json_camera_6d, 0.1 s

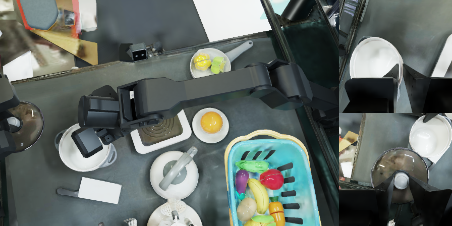R -336 19 614, 19 22 96, 48 83 -28, 23. L -158 45 707, -53 24 81, 69 -44 58, 4. Camera 781, 1 -31 -95
{"right": {"position": [-0.336, 0.019, 0.614], "rotation": [0.858, -0.511, -0.052, 0.478, 0.831, -0.283], "gripper": 0.023}, "left": {"position": [-0.158, 0.045, 0.707], "rotation": [-0.495, -0.867, -0.061, 0.691, -0.436, 0.576], "gripper": 0.004}}

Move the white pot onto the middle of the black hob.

{"right": {"position": [-0.336, 0.019, 0.614], "rotation": [0.857, -0.513, -0.050, 0.480, 0.831, -0.282], "gripper": 0.017}, "left": {"position": [-0.136, 0.022, 0.676], "rotation": [-0.542, -0.834, -0.107, 0.629, -0.487, 0.606], "gripper": 0.000}}
